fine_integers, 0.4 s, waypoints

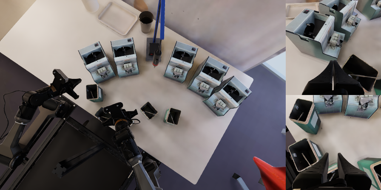R 163 -10 187, 30 45 -84, 80 -60 -3, 16. L 176 252 175, 74 -19 -65, -22 -98 3, 0. Camera 171 -138 989, 15 9 -98, 55 -84 1
16305,-1050,18741,-24801,-12329,-7057,1579,17624,25182,17513,27295,-2794,12579,0

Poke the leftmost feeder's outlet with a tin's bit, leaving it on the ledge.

15435,4708,18475,-24308,-13615,-6744,1452,17451,23487,17080,26504,-3656,11349,0
